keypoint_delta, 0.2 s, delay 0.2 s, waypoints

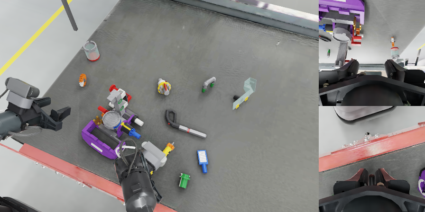R -60 706 131, -1 100 3, -78 -2 63, 11. L -296 565 320, 37 63 68, -89 3 45, 51. Camera 760, 0 87 49, 100 0 0

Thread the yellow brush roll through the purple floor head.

R510483493496498528508498506 L566478507496500502504502497
